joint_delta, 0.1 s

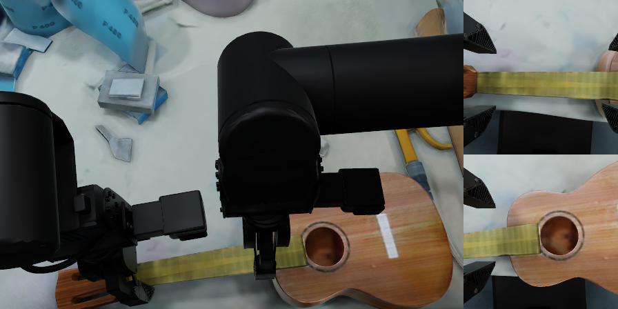R joints -92 -15 92 -103 68 -88 25, 297 -14 107, 0 -3 -100, -100 2 0, 71. L joints -92 56 -95 -140 78 79 -6, 282 154 101, 1 -15 -99, -100 -10 1, 71. Camera 133 39 781, 42 -3 -91, -6 -100 0

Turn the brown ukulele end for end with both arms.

R503511494479556491447501 L455493449497520476516499
